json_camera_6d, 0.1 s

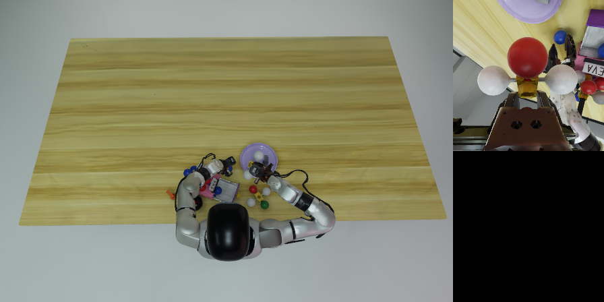R 113 66 1019, -48 -36 80, -47 87 11, 22. L 7 90 1239, 38 11 92, -51 -80 31, 57. Camera 1230, -2 -36 -93
{"right": {"position": [0.113, 0.066, 1.019], "rotation": [0.735, 0.324, 0.595, -0.474, 0.873, 0.110], "gripper": 0.022}, "left": {"position": [0.007, 0.090, 1.239], "rotation": [-0.772, 0.586, 0.244, -0.512, -0.802, 0.308], "gripper": 0.057}}

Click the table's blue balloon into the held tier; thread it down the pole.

{"right": {"position": [0.113, 0.066, 1.019], "rotation": [0.735, 0.326, 0.595, -0.475, 0.874, 0.108], "gripper": 0.000}, "left": {"position": [0.007, 0.092, 1.252], "rotation": [-0.773, 0.588, 0.236, -0.516, -0.801, 0.304], "gripper": 0.058}}
